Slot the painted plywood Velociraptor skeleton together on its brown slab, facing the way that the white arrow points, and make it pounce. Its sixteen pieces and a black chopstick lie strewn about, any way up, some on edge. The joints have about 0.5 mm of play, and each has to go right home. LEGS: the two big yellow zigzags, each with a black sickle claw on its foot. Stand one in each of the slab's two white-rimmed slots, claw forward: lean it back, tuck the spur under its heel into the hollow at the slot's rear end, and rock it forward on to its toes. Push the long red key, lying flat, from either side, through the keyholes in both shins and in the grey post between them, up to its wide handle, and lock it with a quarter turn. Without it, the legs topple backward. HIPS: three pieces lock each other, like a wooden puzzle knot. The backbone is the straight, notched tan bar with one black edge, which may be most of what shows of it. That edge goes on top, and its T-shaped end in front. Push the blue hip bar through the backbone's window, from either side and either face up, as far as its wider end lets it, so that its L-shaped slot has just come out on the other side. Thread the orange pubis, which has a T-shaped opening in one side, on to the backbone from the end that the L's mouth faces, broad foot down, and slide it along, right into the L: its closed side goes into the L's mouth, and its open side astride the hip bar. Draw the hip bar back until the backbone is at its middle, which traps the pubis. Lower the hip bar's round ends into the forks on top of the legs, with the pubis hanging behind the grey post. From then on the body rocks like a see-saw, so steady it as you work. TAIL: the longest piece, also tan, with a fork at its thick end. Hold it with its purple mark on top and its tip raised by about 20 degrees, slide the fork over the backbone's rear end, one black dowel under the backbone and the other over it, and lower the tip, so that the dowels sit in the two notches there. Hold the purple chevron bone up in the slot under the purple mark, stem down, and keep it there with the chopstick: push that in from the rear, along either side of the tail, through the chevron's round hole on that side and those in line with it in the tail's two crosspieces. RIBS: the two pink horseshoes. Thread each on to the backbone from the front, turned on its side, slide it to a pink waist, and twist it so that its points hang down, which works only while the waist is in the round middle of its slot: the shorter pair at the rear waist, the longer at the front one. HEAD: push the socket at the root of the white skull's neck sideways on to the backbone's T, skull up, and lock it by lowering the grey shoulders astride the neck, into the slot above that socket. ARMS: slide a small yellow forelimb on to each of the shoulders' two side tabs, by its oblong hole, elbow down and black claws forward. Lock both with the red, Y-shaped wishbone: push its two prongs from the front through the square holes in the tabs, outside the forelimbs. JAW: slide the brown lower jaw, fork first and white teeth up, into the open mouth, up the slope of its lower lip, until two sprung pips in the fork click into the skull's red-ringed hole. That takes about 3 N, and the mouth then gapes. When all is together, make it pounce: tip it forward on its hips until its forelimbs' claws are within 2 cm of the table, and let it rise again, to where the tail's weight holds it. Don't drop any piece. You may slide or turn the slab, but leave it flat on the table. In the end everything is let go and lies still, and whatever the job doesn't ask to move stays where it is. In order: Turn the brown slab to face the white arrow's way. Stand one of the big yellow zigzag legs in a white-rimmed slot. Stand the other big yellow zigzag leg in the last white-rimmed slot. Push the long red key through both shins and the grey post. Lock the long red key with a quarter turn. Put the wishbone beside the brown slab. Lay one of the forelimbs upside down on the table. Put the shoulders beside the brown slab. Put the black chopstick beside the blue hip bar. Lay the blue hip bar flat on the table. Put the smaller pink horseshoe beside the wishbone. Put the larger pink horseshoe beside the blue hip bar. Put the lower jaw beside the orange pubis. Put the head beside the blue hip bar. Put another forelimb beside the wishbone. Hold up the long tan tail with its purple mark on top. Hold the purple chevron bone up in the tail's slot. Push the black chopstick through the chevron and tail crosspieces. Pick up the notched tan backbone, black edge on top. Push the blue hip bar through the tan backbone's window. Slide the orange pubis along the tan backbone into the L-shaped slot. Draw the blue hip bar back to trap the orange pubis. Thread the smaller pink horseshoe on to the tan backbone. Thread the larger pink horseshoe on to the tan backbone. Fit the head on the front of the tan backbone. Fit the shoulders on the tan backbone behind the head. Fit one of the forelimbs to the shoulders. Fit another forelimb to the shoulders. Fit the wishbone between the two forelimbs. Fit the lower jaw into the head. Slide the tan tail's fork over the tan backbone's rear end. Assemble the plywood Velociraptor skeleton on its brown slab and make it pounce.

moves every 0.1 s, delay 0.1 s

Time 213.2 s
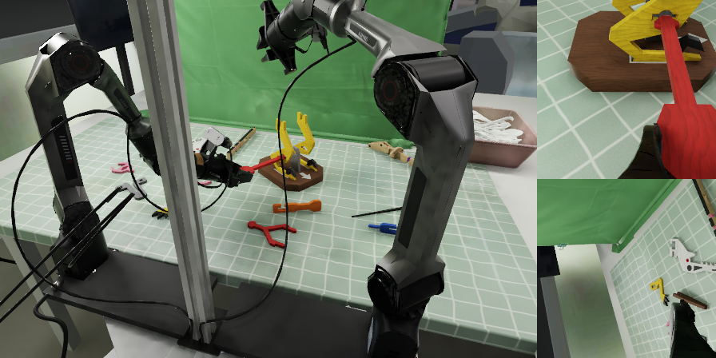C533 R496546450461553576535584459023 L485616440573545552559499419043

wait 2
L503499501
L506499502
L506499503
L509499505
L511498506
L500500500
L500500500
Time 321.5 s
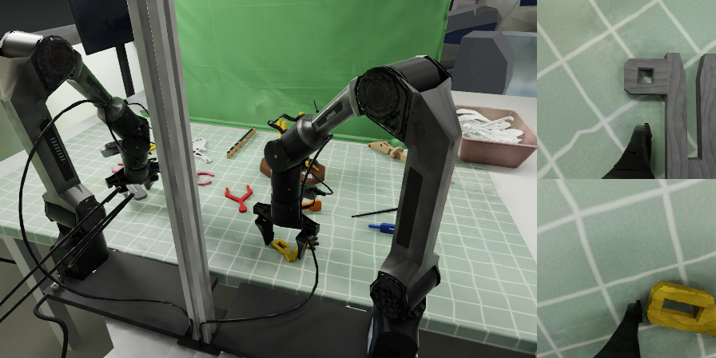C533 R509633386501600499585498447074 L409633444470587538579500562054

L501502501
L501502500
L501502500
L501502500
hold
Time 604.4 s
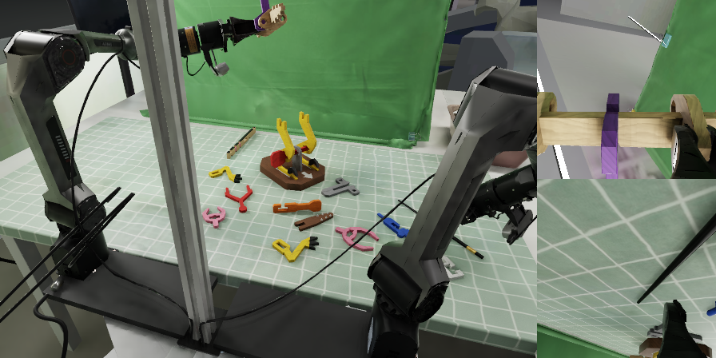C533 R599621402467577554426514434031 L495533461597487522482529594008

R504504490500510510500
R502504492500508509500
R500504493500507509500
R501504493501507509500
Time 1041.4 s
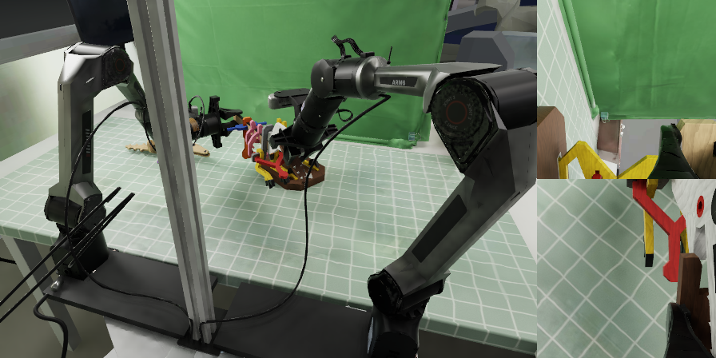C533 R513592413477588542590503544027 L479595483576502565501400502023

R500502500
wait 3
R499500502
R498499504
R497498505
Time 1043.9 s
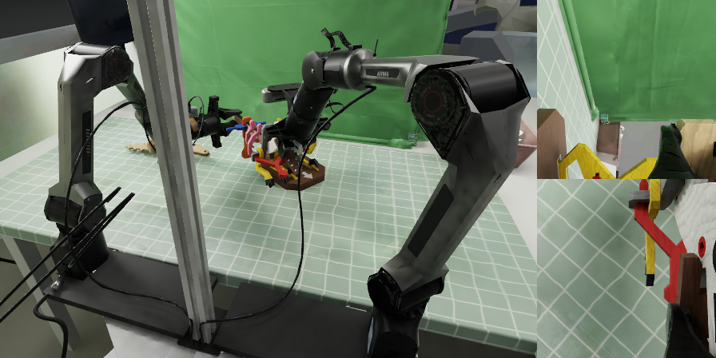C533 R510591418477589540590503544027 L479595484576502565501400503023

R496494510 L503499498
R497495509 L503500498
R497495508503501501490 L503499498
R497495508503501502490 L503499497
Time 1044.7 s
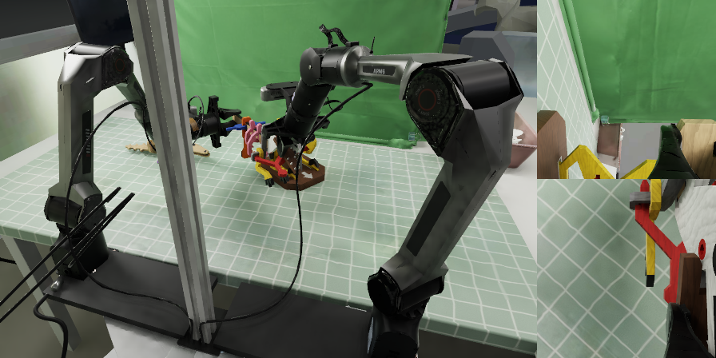C533 R510591419478589539590503544027 L479595484576503565501400503023

R499498504
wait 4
R501500500
R501501498
R502501497
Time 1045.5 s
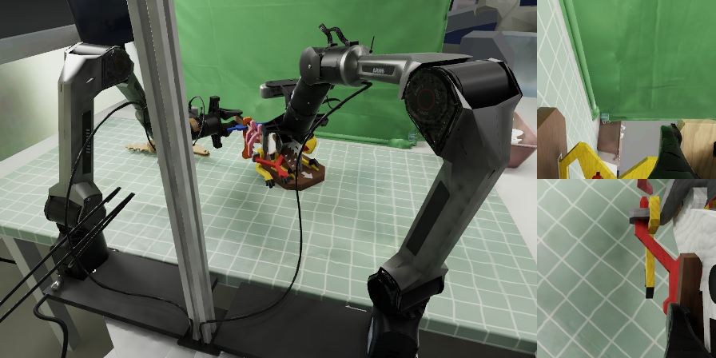C533 R509590420477588541590503544027 L479595484576503565501400503023

R502502496
R502502496
R502501496
R502500496
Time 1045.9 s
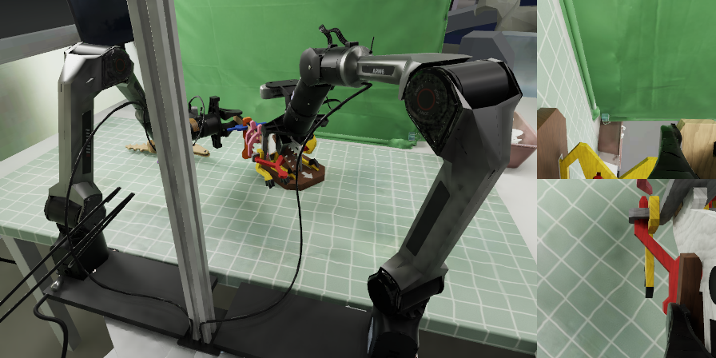C533 R509590420477588541590503544027 L479595484576503565501400503023

R502500496
R502500496
R502501497
R501501497
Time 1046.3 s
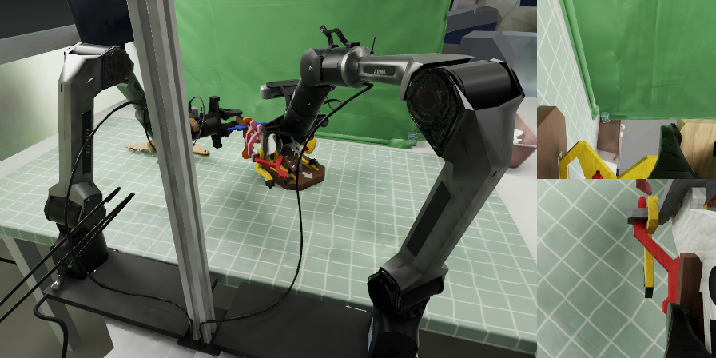C533 R509590420477588541590503544027 L480595483576502565501400503023

R501501498
R501501498
hold
R501501497
R502502496
R502502496
R501502497 L498500502
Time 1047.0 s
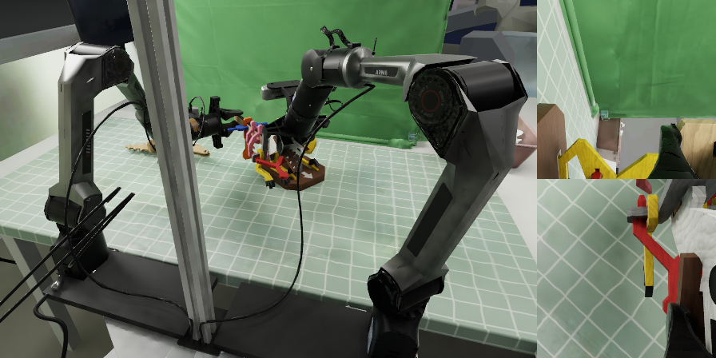C533 R510590419477588541590503544027 L480595483577502564501400503023

R501502498 L498500502
R501502498 L498500502
R501501498 L498500502
R501501498
R501501498
hold
hold
hold
R500500500
R499499501
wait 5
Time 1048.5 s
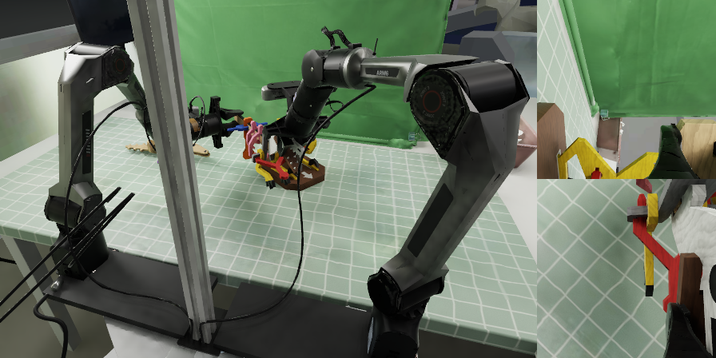C533 R510590419477588541590503544027 L480595483577502564501400503023

hold
hold
hold
hold
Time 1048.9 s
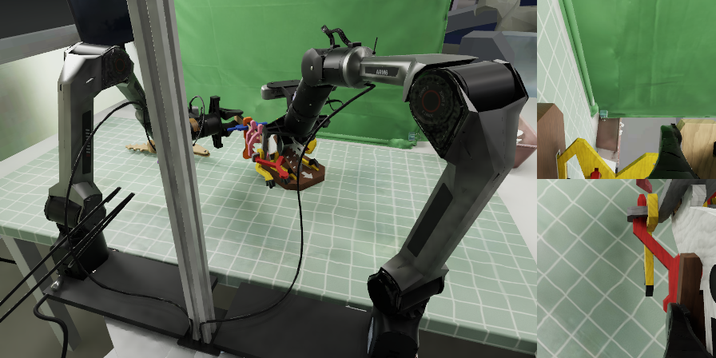C533 R510590419477588541590503544027 L480595483577502564500400503023

R500501500500500500515
R500501500500500500516
R500501500500500500513
L502499499
L503499498
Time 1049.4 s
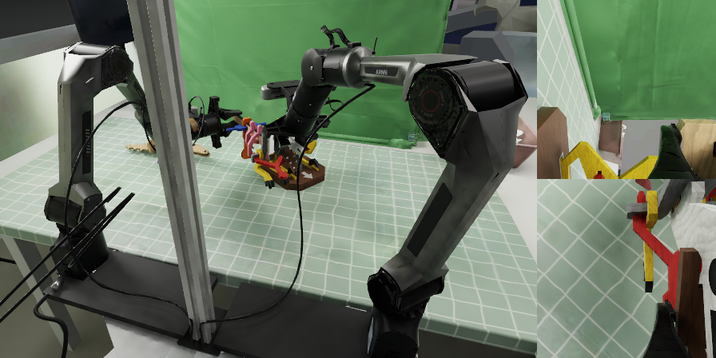C533 R510590419477588541590503544042 L479595484576503565502400503023

L503499498
L502499499
R502493497 L502499499
R504486493 L502499499
R506480490
R506475490
R506474490
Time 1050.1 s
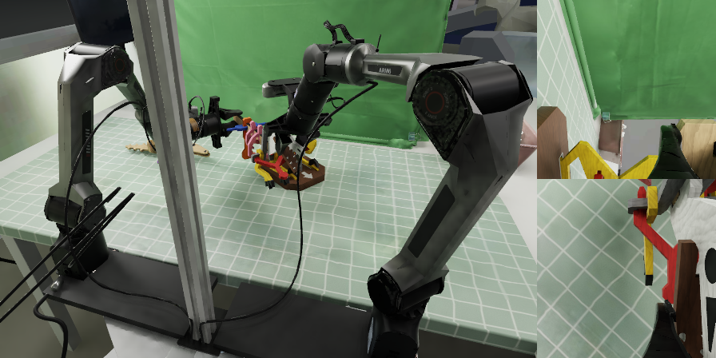C533 R511588417477589540590503544042 L479595483576503565501400503023

R507474490
R506481493
R504488496
R503493499
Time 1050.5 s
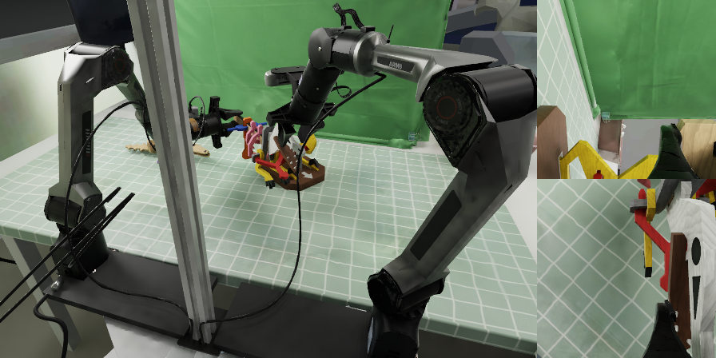C533 R512582415477589540590503544042 L480595483576503565501400503023

R502494500
R502494500
R502494500
R502494500
R502496500
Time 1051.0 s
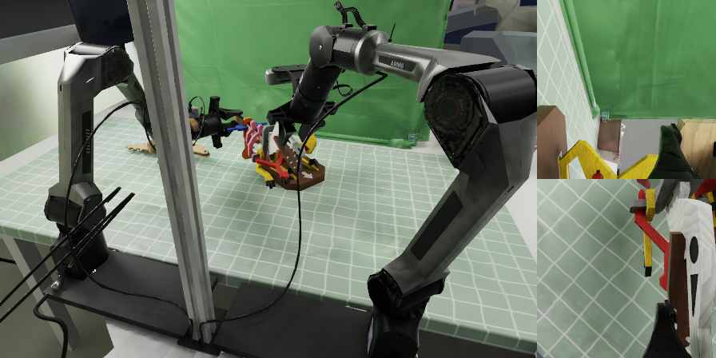C533 R512581414477589540590503544042 L480595483576503565501400503023

R501498500
hold
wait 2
R503487495505499498500
R506474489510498497500
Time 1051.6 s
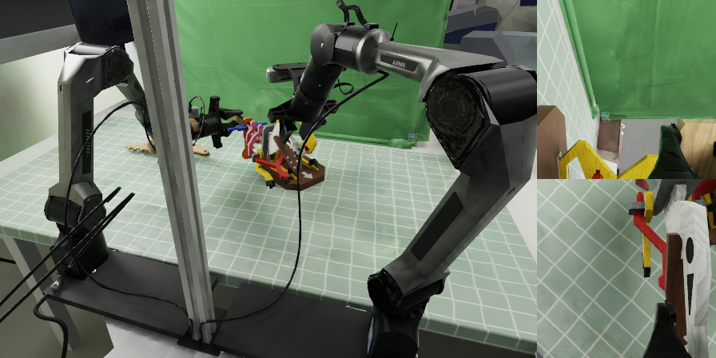C533 R513580414477588541590503544042 L480595483576502565501400503023

R502463487515498496500
R495459488518497495500
R486460492520498494500 L493491501500497499490
R480462495521498494500 L486482502500494498490
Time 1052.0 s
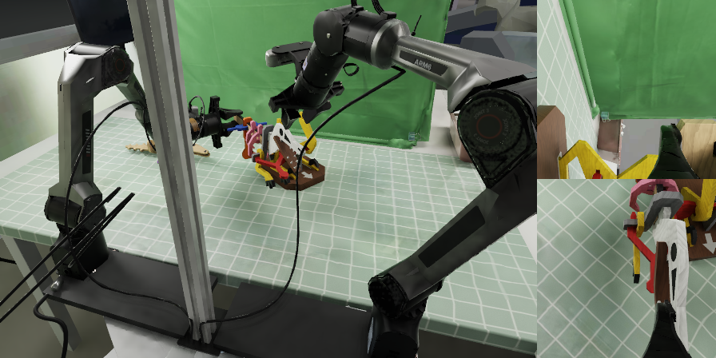C533 R512568411479581555589491546042 L480595483576502565501400503023

R474466498520498495500 L482469501500492498490
R469469501520498495500 L480462501498490498490
R478480502513499496500 L485460500498490499490
R488493503507500497500 L490460500497490500490
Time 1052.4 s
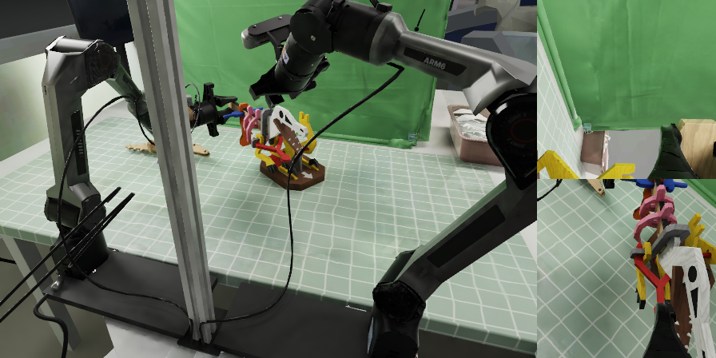C533 R504556410481567572586477545042 L476583484571498570497400501023

R495502502 L495474499497493501490
R496505501 L501472500498494501490
R496506501 L505468502499495501490
R496506501 L505472502499496501490
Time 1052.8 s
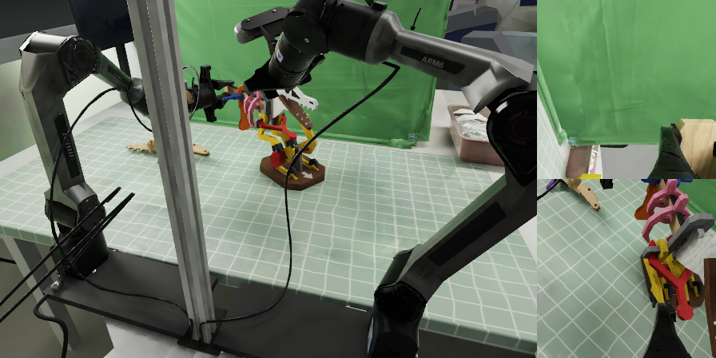C533 R503553410482564575586474543042 L475573484566500576497400502023

R497505501 L513473503500497501490
R498504500 L522476503
R499502500 L520482502
L525486503
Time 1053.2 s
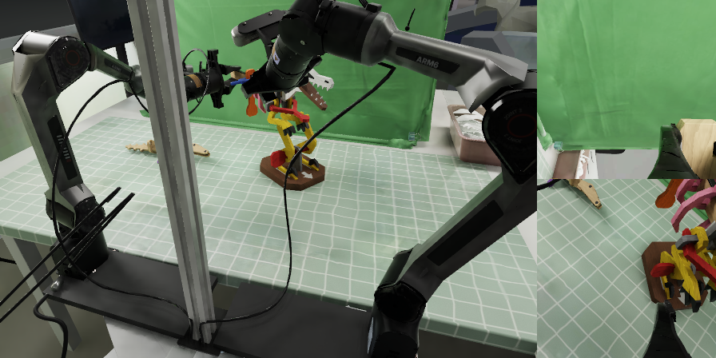C533 R502554410483565574586473544042 L480563484564499577496400502023

L530490504
L526494503
L530500504500500503490
L534503506
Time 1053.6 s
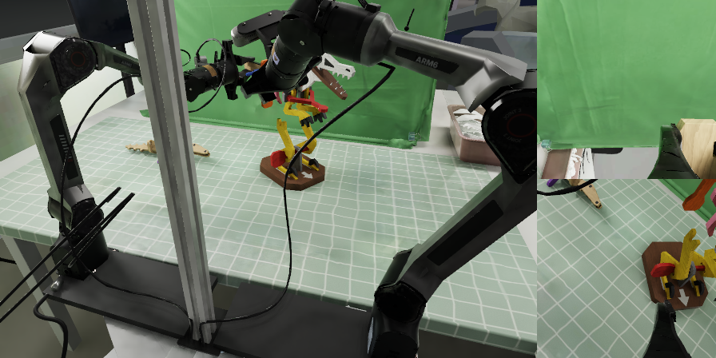C533 R502555410483565574586473544042 L489559485564498577496400501023

L528505505
L530507505
L534509506500501502490
L528508505
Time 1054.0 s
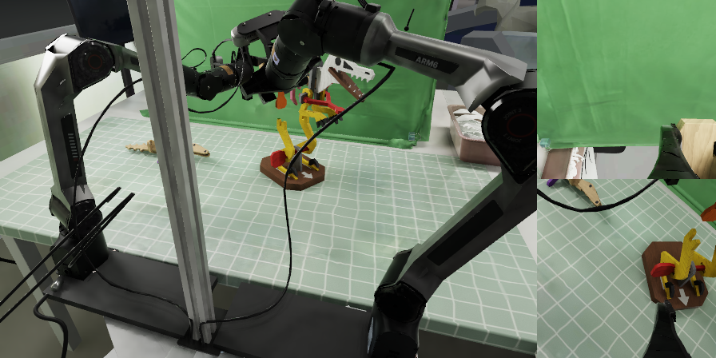C533 R502555410483565574586473544042 L500560486564498577497400500023

L521517503501501503490
L515525503502501503490
L510531503503500503490
L505533502503500503490
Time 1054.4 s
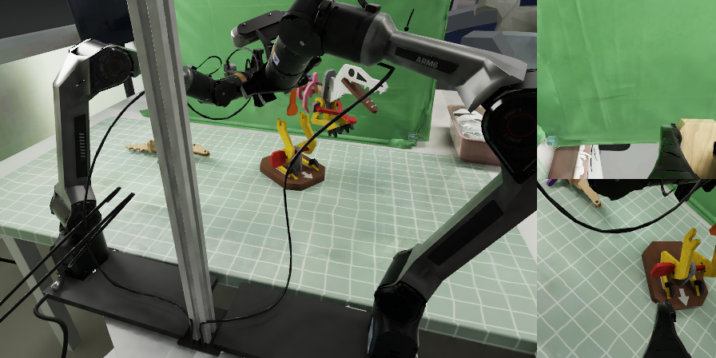C533 R502555410483565574586473544042 L507566488565499576499400500023

L502533500503500503490
L501531499503501503490
L501521498503501502490
L501518498502501502490
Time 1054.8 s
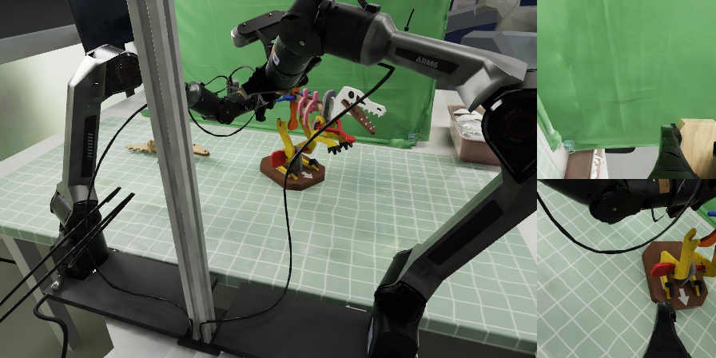C533 R502555410483565574586473544042 L508577488564499577500400499023

L501515499
L501515499
L501513498
L501512498
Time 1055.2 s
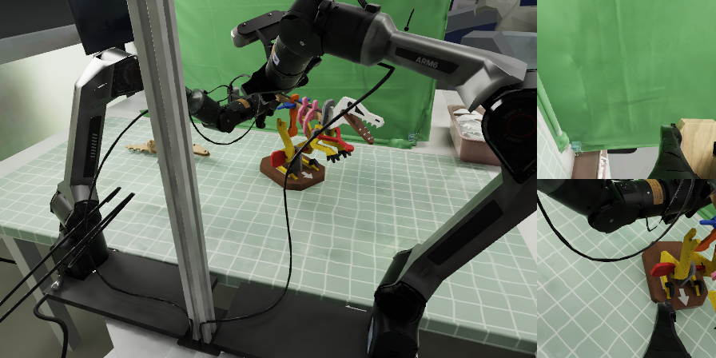C533 R502555410483565574586473544042 L507581488564499577501400498023

L501511498
L501511498
L501511498502501502490
L501511498
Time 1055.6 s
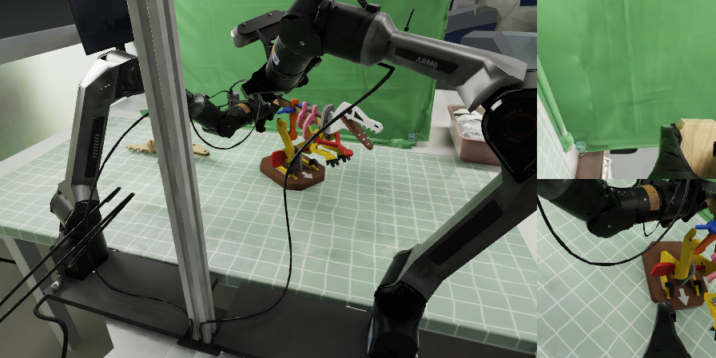C533 R502555410483565574586473544042 L507584488564498577501400497023

L501509498
L501506498
L501504498
L501503498
